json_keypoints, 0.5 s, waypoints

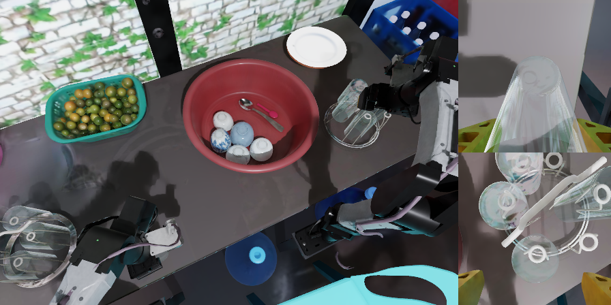R 236 -542 224, 34 -21 -92, -56 -83 -2, 73. L 154 180 111, 1 -1 -100, -100 -3 -1, 53. Camera 41 4 808, 37 -17 -91, -41 -91 0
{"right": {"points": [195.2, -517.6, 334.1, 262.1, -503.9, 225.0, 209.4, -581.0, 222.9]}, "left": {"points": [152.8, 181.6, 230.8, 117.5, 178.8, 110.5, 190.3, 181.1, 111.1]}}

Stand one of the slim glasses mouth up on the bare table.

{"right": {"points": [197.8, -522.2, 312.5, 257.5, -504.9, 199.9, 208.0, -582.6, 199.5]}, "left": {"points": [150.5, 181.2, 223.2, 117.9, 183.9, 103.5, 181.1, 184.6, 103.0]}}
